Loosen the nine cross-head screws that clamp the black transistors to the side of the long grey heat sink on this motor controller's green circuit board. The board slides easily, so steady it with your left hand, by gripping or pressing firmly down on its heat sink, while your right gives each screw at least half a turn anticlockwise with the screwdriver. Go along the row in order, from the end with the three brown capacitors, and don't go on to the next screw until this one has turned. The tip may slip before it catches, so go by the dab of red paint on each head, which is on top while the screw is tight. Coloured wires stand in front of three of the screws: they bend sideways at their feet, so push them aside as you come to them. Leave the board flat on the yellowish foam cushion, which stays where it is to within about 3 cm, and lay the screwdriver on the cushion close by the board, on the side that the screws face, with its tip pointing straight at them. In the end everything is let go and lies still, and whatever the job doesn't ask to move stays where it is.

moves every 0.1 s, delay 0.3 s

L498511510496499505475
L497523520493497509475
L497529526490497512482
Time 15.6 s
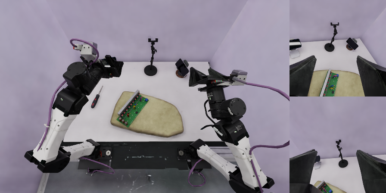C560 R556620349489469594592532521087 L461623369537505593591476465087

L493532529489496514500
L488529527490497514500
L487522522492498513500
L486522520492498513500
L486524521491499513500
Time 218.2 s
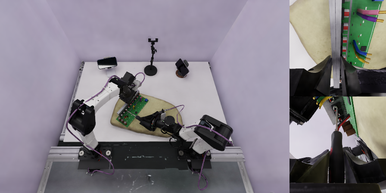C560 R493717331414522545500590456027 L470722370517596522578500438016

R506501499504496499490 L488539459477499510490
R507501498505496498490 L488540459477499510490
R508499496507495497490 L487539459477499510490
R507495495509495496490 L487539459477498510490
R507495493510494494490 L488539460477499510490
R507499494509495493490 L488539459478499510490
R505502494507496492490 L487539459477499510490
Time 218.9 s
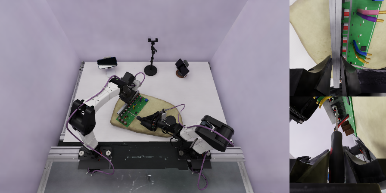C560 R495716331413522544502592460027 L470722370517596522578500438016

R503504496505496492490 L487539459477499510490
R502502496504497493490 L488539459477499510490
R500498497504497494490 L487539459477499510490
R498494498505497495490 L487539459477499510490
R497491500505497495490 L487539459477499510490
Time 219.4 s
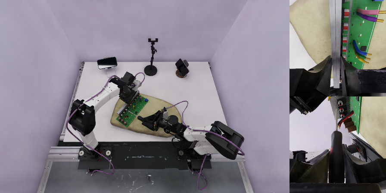C560 R497714329413523544508594468027 L470722370517596522578500438016

R496489501506497496490 L487539459477498510490
R496488500506497496490 L488539459477499510490
R495490498506497496490 L487539459477499510490
R493492496505497496490 L488539459477499510490
R491492495506497496490 L487539459477499510490
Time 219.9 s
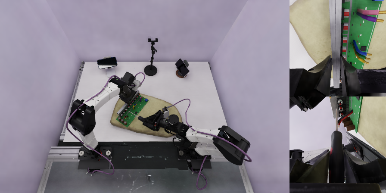C560 R497711328413525543513595472027 L470722370517596522578500438016

R491492495506498497490 L487539459478499510490
R491490497506499497490 L487539459477499510490
R491489498506499498490 L488539460477499510490
R491487498507499498490 L488540459477499510490
R492488499506499498490 L487539459477499510490
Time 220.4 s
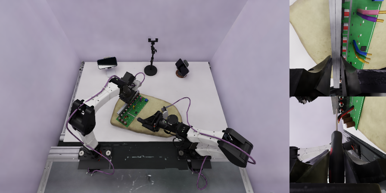C560 R496711325413527541519595476027 L470722370517596522578500438016

R492490498505500498490 L487539459477499510490
R492491498504500499490 L488539459477499510490
R491492497503500500490 L487539459477499510490
R491492497503500500490 L487539459477499510490
R490491497503501501490 L487539459477499510490
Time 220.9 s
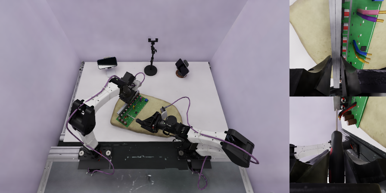C560 R494709323413528541521596480027 L470722370517596522578500438016

R489491497503501501490 L488539459477499510490
R489491498 L487539459477499510490
R489491497 L487539459477499510490
R489491498 L487539459477499510490
R488492499 L487539459478499510490
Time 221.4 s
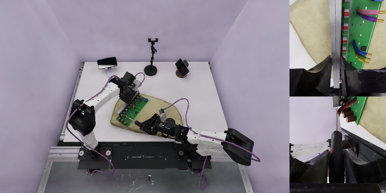C560 R492710320414529541523596482027 L470722370517596522578500438016

R487492500 L487539459478499510490
R487492499 L488539460477499510490
R486491499501501503490 L488541459477499510490
R486490499501501504490 L488540459477499510490
R486490500501501504490 L487539459477499510490
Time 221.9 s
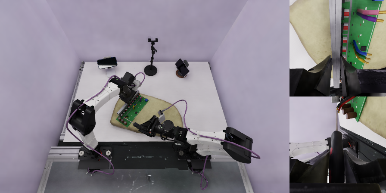C560 R490711317414530541524595482027 L470722370517596522578500438016

R486489500501501504490 L487539459477499510490
R485488502502501504490 L488539459477499510490
R484488505502502504490 L487539459477499510490
R483489507502502504490 L488539460477499510490
R484490508501501504490 L487539459477499510490
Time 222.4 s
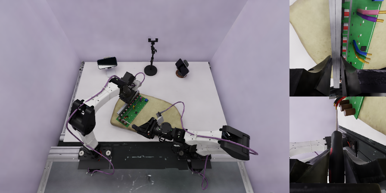C560 R488712315414531540525595482027 L470722370517596522578500438016

R485490507501501505490 L487539459477499510490
R485490508501501505490 L487540459477499510490
R485489509501500505490 L487539459477498510490
R484489510501500505490 L488539459478499510490
R484488510502500505490 L487539460478499510490
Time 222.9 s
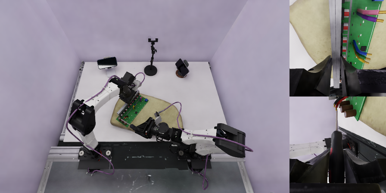C560 R485713316414531541525595482027 L470722370517596522578500438016

R485489508502500504490 L487539460477499510490
R486489509501500504490 L488540459477499510490
R486490511501500504490 L488539459477499510490
R486491513501500504490 L487539459477499510490
R487492513501500504490 L487539460477499510490
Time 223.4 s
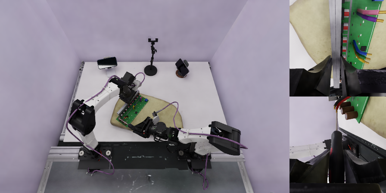C560 R482713317414530541525595482027 L470722370518596522578500438016

R488491512502499504490 L487539459477499510490
R491490511502499504490 L487539459477499510490
R494489511502499504490 L487539459477499510490
R497490512502499504490 L487539459477499510490
R497492510503502503490 L487539459478499510490
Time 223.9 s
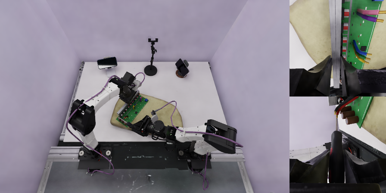C560 R480714320415530542524595481027 L470722370518596522578500438016

R496495508504505502490 L487539459477499510490
R495496506504508501490 L488539460477499510490
R496496508505511500490 L488540459477499510490
R497497510505512500490 L487539459477499510490
R499498512504513500490 L487539459477499510490
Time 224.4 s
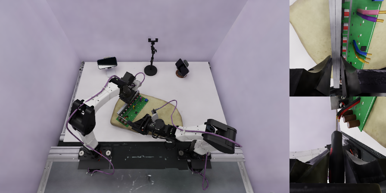C560 R480713322415529544523595481027 L470722370518596522578500438016

R499499514503514500490 L488539459477499510490
R500500516503514500490 L487539459477499510490
R500500517503513500490 L487539459477499510490
R501499518502511500490 L487539459477499510490
R501499518502510500490 L487539459477499510490
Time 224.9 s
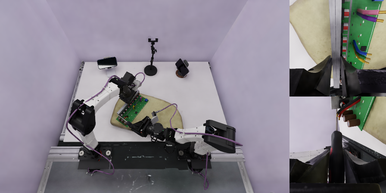C560 R479714320419529551523596483027 L470722370518596522578500438016

R501499517502509500490 L487539459477499510490
R501499517502509500490 L487539459478499510490
R501498516502508500490 L488539459478499510490
R501498513501507501490 L488539460477499510490
R501498509501504501490 L487540459477499510490
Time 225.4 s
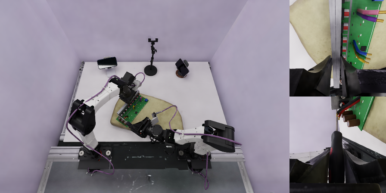C560 R479714320420528554523596483027 L470722370518596522578500438016

R501498506 L487540460477498510490
R500498504 L487539459477498510490
R500498501 L488540460477499510490
L488539459477499510490
R499498499 L487539459477499510490
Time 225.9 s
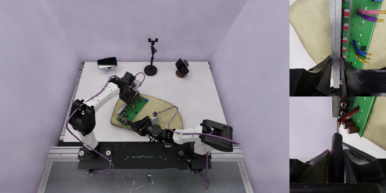C560 R479714323424527559522596483027 L470722370518596522578500438016

R499498499 L487539459477499510490
R499498498 L487539459477499510490
R499498498 L487539459478499510490
R499499498 L487539459477499510490
R499498498 L488539460477499510490
